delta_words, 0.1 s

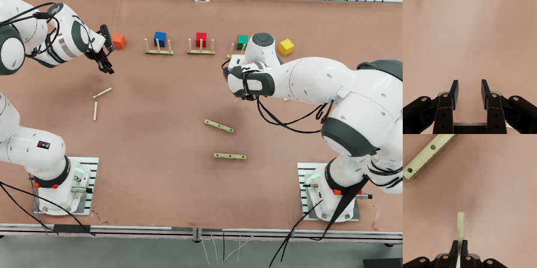R 198 1081 652, -2 100 1, -41 -1 91, 8. L -381 1079 787, 26 96 2, 35 -7 -94, 35. Camera 1169, 1 91 40, 100 -2 0

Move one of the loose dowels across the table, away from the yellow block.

R left 45 up 4 near 2 ccw 9 tipright 1 close 8 L left 29 down 3 near 48 tipnear 1 ccw 6 tipleft 6 open 1
